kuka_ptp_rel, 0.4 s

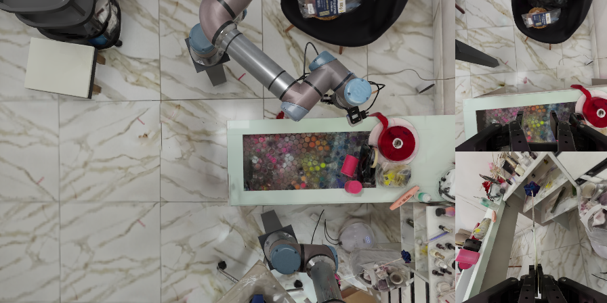R joints -24 -74 141 -104 -63 82, 175 -705 5, 69 48 -54, -14 -64 -75, 6. L joints 27 -81 72 -80 -90 52, 366 44 402, 0 0 -100, 91 -42 0, 43. Camera 0 10 1981, -4 0 -100, 94 -35 -4

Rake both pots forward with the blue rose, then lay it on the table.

R: PTP_REL {A1 -1.58, A2 1.58, A3 2.47, A4 -3.20, A5 0.00, A6 0.68}
R: GRIP(0.0)
L: GRIP(43.8)
